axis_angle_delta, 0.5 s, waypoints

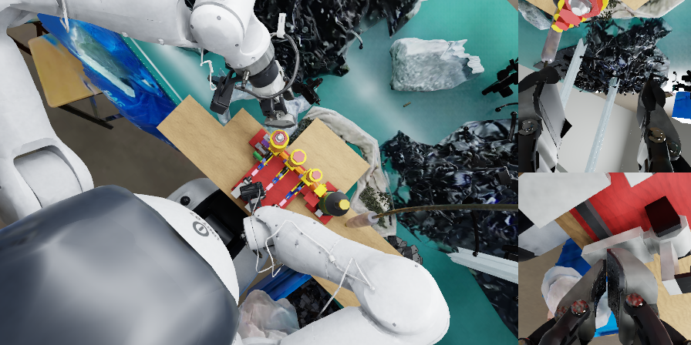R 198 -102 87, 0 1 -100, 86 -51 0, 0. L 411 50 416, 6 -54 -84, 81 52 -27, 58. Camera 241 -31 985, 6 6 -100, 69 -73 0

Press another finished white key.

right position: -0.1 2.3 2.4; rotation: -0.34 0.94 -0.08 0.3
left position: 0.0 0.0 0.0; rotation: -0.07 0.28 0.96 0.1; gripper: 5.8
